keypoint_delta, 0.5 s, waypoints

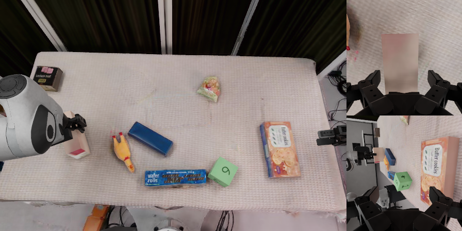R 455 705 201, -89 46 0, 46 89 -1, 85. L -344 782 235, -1 100 -3, -93 -2 -37, 81. Camera 868, 1 93 36, 100 -1 0

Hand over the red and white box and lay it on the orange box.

R500500500498495500502503500 L500506502538502519468499493
